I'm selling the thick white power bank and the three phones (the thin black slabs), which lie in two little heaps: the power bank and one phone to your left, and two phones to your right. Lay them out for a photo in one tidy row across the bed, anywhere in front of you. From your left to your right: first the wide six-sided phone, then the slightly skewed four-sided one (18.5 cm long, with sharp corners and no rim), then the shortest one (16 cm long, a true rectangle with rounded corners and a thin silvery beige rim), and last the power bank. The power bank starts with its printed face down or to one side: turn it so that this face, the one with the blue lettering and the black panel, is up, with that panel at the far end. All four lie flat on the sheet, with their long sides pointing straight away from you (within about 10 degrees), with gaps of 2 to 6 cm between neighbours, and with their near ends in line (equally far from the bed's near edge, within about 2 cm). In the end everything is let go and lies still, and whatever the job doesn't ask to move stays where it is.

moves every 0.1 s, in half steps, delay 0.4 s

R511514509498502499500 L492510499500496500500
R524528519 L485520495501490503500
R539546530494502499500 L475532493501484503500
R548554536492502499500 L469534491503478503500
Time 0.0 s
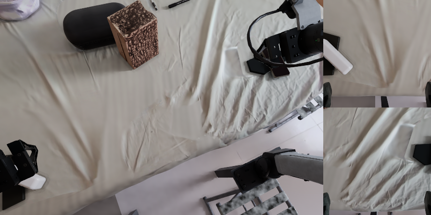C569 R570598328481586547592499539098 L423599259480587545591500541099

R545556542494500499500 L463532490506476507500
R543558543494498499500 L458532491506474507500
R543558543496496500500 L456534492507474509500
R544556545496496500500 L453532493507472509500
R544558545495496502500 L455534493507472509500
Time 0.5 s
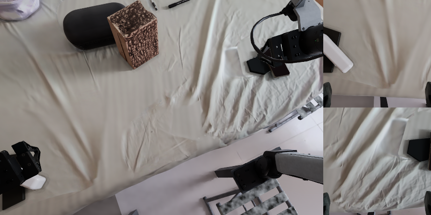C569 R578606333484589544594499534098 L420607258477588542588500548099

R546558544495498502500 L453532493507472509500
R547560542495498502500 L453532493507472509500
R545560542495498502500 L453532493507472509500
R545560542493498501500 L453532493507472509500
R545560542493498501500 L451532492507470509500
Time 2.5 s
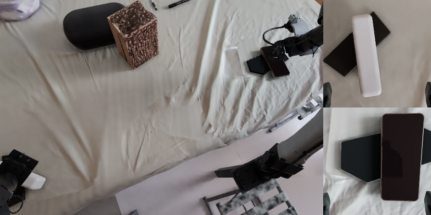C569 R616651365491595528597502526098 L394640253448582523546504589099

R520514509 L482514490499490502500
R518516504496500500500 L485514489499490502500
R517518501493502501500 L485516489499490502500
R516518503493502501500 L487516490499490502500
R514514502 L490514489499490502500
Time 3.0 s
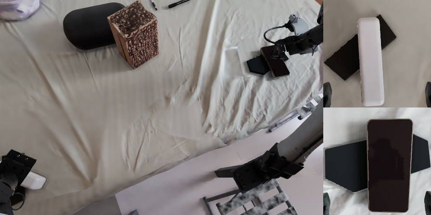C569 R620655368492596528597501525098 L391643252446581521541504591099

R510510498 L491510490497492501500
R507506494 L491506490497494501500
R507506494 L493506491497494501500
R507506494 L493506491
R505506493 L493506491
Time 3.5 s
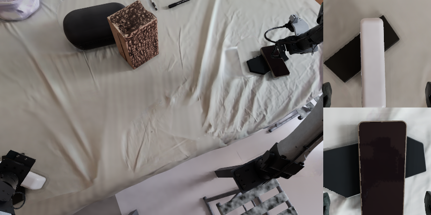C569 R622657370492596527597501524098 L390645252445581520538504592099

R501504494 L495506491
R498502495 L498504495
R497500497
hold
hold
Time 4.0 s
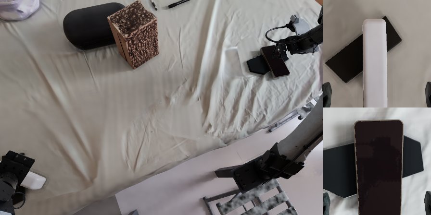C569 R623657370492596526597502524098 L389645251444581518536505593099

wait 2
R501514498 L503516499499502502500
R503526497 L502532496
R504544495 L502550496500502504500
R506556492 L496550498501502507500
R504548495 L492532503502502510500
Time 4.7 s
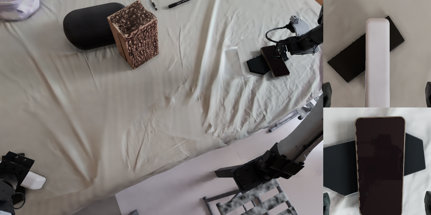C569 R623657369492596525597502524098 L388646251443581517535505593099

R504544500 L485522509504502511500
R504538502 L480516511504504511500
R502538501503502499500 L483520510503504508500
R501536498 L487520505502504505500
R501532498 L489514506502504505500
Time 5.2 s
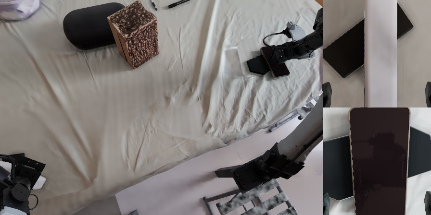C569 R624664368491597524597503524098 L390657249444581516535506593099

R501528498 L491510507502504505500
R501528498 L491510507
R500528496 L493512506
R498530495 L494514504
R498526495 L494510504
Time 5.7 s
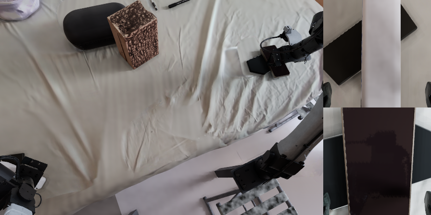C569 R624669368492596525597502524098 L388661249442580517535506594099

R498520495 L494504504
R498516495 L496498505
R499514493 L498496505
R497514492 L498498504
R497514492
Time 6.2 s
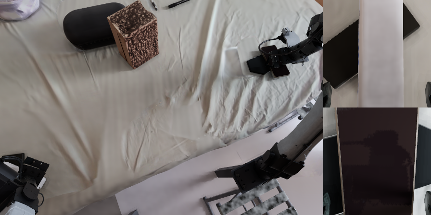C569 R624671369492596525597502524098 L388664249441579517535506594099

R499510493
R501504498
hold
hold
hold
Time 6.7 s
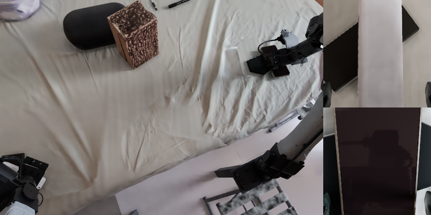C569 R624673368492596525597502524098 L387664249441579517536507593099

R503500499500500500460 L501500503501500498460
R504502500500500500460 L503500503500500500460
R504502500500500500460 L501500503500500500460
R502500501500500500460 L501500503500498500460
R503500499500500500460 L501500503500498500460
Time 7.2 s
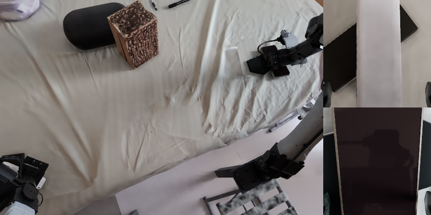C569 R624673368492596525597502523080 L387664250441579518537506593079

R503500499500500500460 L501500503500498500463
R503476499 L502474501500498500463
R502448501 L500448500500498500463
R503424503 L500424500
R503400508 L495400502
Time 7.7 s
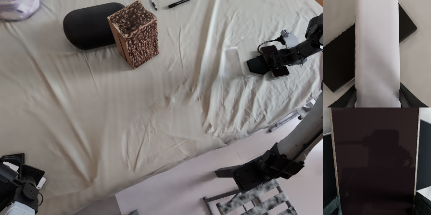C569 R624673368492596525597502523073 L387664250441579518537506593038

R502412512507498499490 L486404511507498509490
R499430508507498499490 L478416516511498514490
R497448503507498499490 L478436516511498516490
R498452505509498500490 L480448515511498514490
R499450513512498498490 L477446518512498516490
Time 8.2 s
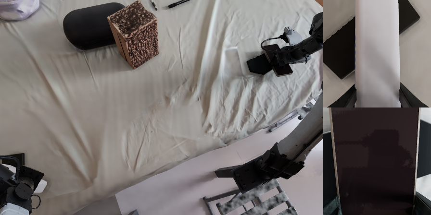C569 R625667368492597523597503523073 L390659247447584514537509592038

R500450515512498497490 L473442521514498517490
R500450515512498497490 L473444521514498517490
R500456515512498497490 L477454518511498516490
R499472513510498498490 L484474511507498509490
R497492507 L491494505
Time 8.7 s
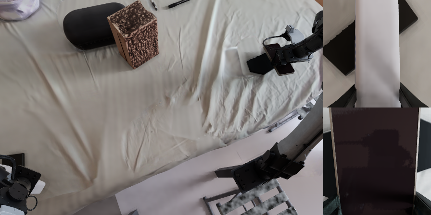C569 R624666366491598520597504522073 L390657247447584514537509592038

R495508502 L496502500
R496510500 L496502500
R496510500 L496502500
R496510498
R496510498
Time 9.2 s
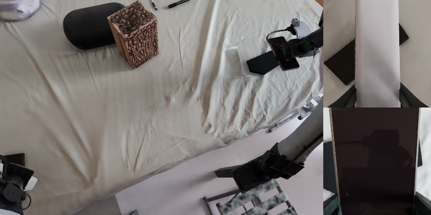C569 R625659368493596526597501523073 L388651250442580518536506593038

R498510499 L500504500
R499510497 L500504500
R499510497 L500506500
R499510497 L500506500
R499510497 L502504501
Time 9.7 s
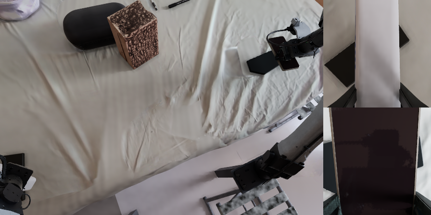C569 R625659368493596526597501523073 L387651250441579517536506593038

R499510497
R499508497
R501506498
R500506500
R500506500
R500506500
R501504498
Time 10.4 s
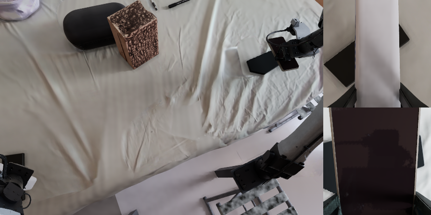C569 R625659368492596526597501523073 L387651250441579517536506593038

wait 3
R481500489 L515496506502496490490
R464500478500498500490 L530494515502492479490
R444494464 L550490526504486467490
R433472464505498498490 L565494531504482456490
R430454470511498494490 L578502525503480447490
R435452474514500493490 L590510518500478441490
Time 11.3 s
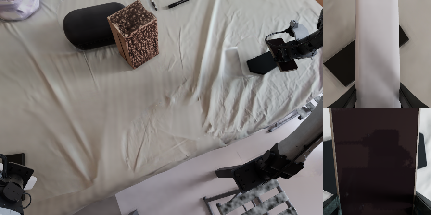C569 R623664366491597523597503524073 L388650251443580517535505594038

R438462471512502492490 L597514512499478436490
R438470467509502493490 L602514512498478436490
R439474465508504492490 L604512511498478434490
R441474465509504493490 L606508511496478433490
R441474465509504493490 L606506511496478433490
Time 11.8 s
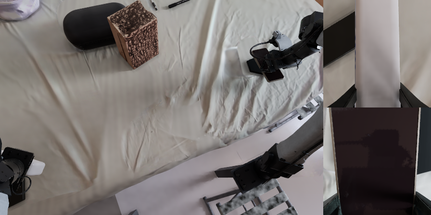C569 R606664356489597521596505529073 L397645261459590518525492596038

R441476465509504493490 L607504510496478433490
R440476467509504493490 L600506502495480437490
R440478467509506493490 L593506497492482442490
R440478467509506493490 L583508490492486448490
R441480465509506495490 L576506490492490453490
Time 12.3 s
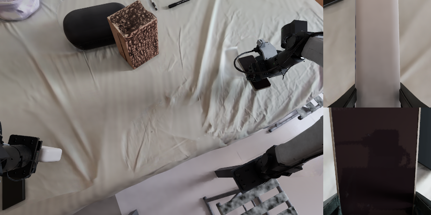C569 R591663346489597520594504533073 L409643270485597520509481598038

R443480466509506495490 L573504488491492457490
R443482466509508495490 L570502489491492457490
R440482467509508495490 L570502489492492457490
R440484467509508495490 L569502487492492457490
R440484467509508495490 L569502487491494457490
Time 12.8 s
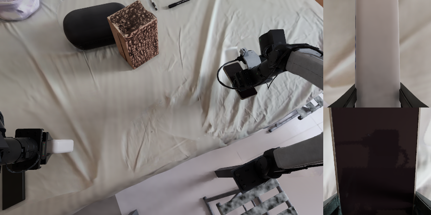C569 R575663336489597520593503537073 L417642273501598522497478598038

R442484468509510495490 L570500489491494457490
R442484468511510496490 L572500490491494457490
R442484468511510496490 L573500488491494457490
R442484468511510496490 L564500484491496461490
R443484471511512496490 L557500479491498466490
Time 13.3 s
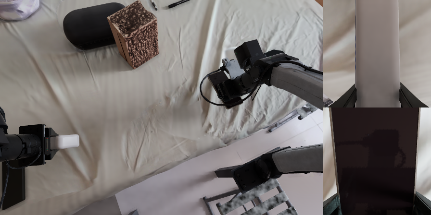C569 R558663326489597519591502541073 L422641277511596524489477597038

R442484473511512496490 L550502476489498469490
R442484473510512498490 L546502474489500471490
R440486474510512498490 L547502472488500473490
R439486475510512498490 L545502472488500473490
R434490480511510496490 L542502475489500476490
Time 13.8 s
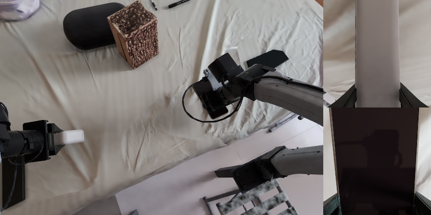C569 R544663316489598519590501544073 L425641279517595526486476596038

R437492485512510497490 L535502476489500480490
R457490499512512498490 L526502481491500485490
R474504508512514498490 L518500484493500491490
R481514518513512501490 L511500490496500494490
R482522521513510499490 L505500493
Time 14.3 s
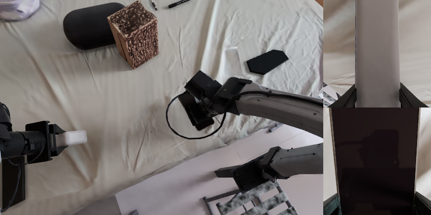C569 R530664306490598518588500547073 L428641277524594524484479597038

R486520518513508499490 L502502496
R494520515513508499490
R501516518512508498490
R503514519512506498490
R502512520512506498490
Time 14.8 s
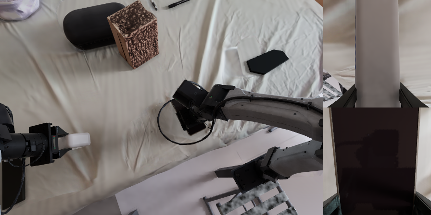C569 R526669304490598518589500545073 L430641276528593522483483597038

R503512519512506498490
R505514519512506498490
R505510519512506497490
R505504519512506497490
R505498518511506496490
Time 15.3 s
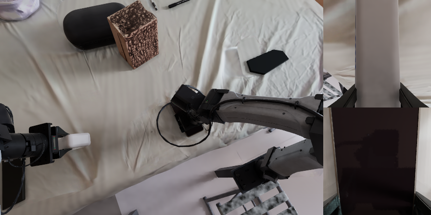C569 R525673304490598519590501544073 L430641276528593522483483597038

R508498517511506496490
R509498515509506495490
R509498515509506495490
R508498512508504497490
R504496511505504498490
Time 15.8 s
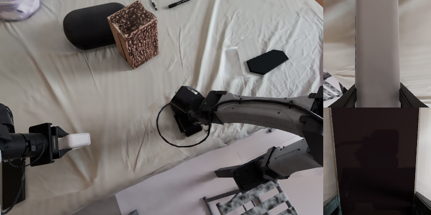C569 R525675304489597520590501544073 L430641276528593522483483597038

R502498505
R500496504
hold
hold
hold
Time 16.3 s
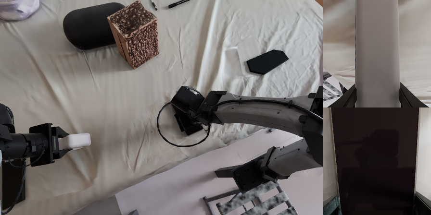C569 R526675306492597523591498542073 L430641276528593521483483597038

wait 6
R498496499500498500526 L516494509502496490490
R496496498502498501526 L533492519502492479490
R496466500502498501523 L552486531504486465490
R500440500 L569482541506482452490
R493416495507496503500 L577480544505480448490
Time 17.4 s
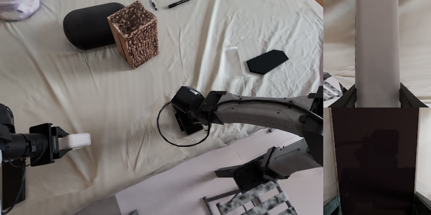C569 R526675306492597523591497542075 L430641276528593522483483597038

R491408485514492504500 L576476546506478446490
R499434478512492498500 L564476539507480455490
R494458473520488498500 L559480539507482455490
R485476474530486500500 L558482536505482454490
R475486472539484506500 L555482535506484457490
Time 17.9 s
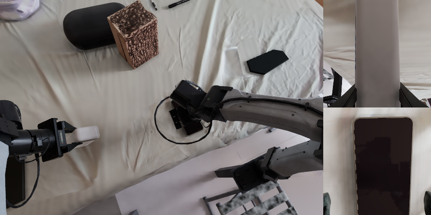C569 R521661307485594529590500544097 L441639282546584528470485594038

R470492474544484510500 L551482533504486460490
R466494483548486514500 L545482531505488463490
R458490486551488518500 L542480529506488466490
R451484487551490522500 L540480528506488466490
R447480488552492525500 L541478527506490466490
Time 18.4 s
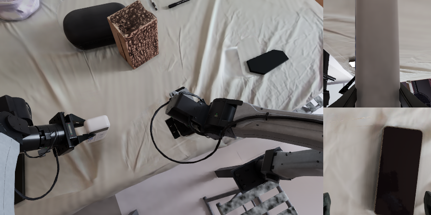C569 R517656299479588542583494555097 L449638286557575533460490591038

R445476487553494529500 L540472528509490465490
R445480487553494529500 L542470529511490465490
R444484484553498529500 L542468529511490465490
R443482482552500531500 L543464527511490465490
R438476477549502537500 L532460523512494473490
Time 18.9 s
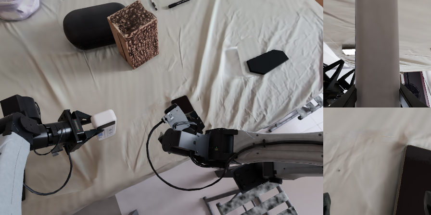C569 R506653292461567563577486562097 L454638290564567538452496588038

R437470475547506542500 L522456519514496478490
R436468472544510545500 L516456513514498482490
R436466468540512548500 L516458509513500484490
R436460468532514551500 L516460507511502485490
R434452467525516552500 L515462505511502485490
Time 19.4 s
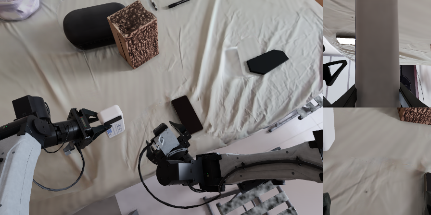C569 R493652284448538576577482562097 L458639293568561541447501585038

R452450479515514546500 L514466504510502487490
R462456488511514540500 L511470505509502489490
R471468496508512532500 L509480504506502492490
R469482497508510527500 L505490504
R475490498506508520500 L501496503
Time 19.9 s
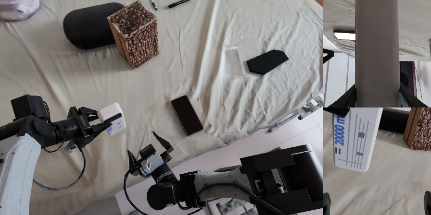C569 R480650277445513582582489556097 L459637293570558543447501585038

R482494505505506513500
R491496511503504508500
R494500515
R493508516
R491512520
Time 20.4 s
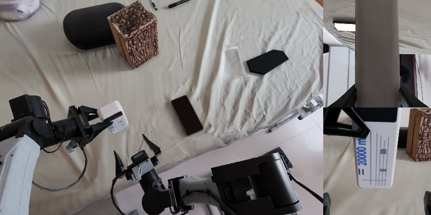C569 R473646276449501586586500551097 L460634293572554544448501585038

R489516521
R491516516 L500504500
R492516508
R495518502
R495518502 L500504500
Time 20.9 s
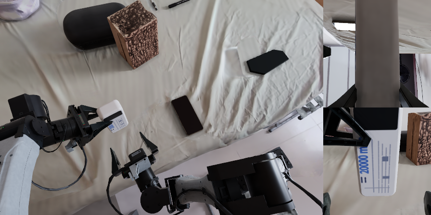C569 R472643278451499587587503549097 L460634294572553544448500585038

R495518502 L500504500
R495518502 L500504500
R497514501 L498504499
R499508502 L498504499
L498504499
L497504501
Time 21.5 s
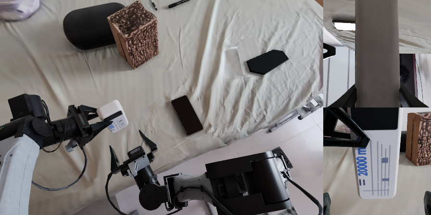C569 R471645279450499587587502550097 L460634294572553544448500585038

L497504501
R504504502
R504504502
R504504502
R502504501
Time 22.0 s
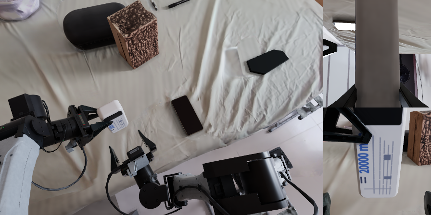C569 R471645279449499586586502551097 L460634294572554544448501585038

R502504501
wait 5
R494502513499500502500
R484504526
R475504542
R465500546498498505500
R467492531497496507500
R466490522498494505500
R468490519498494505500
